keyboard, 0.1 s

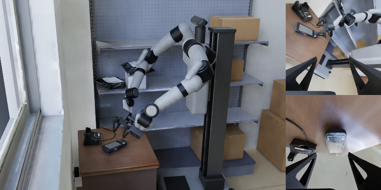R -139 852 1675, -38 87 -30, 66 2 -75, 89. L -12 683 1453, -3 38 92, 54 -77 33, 89. Camera 935, 0 34 94, 100 0 0

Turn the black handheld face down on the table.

R> a1 f3 s1 L> a1 s1 x1
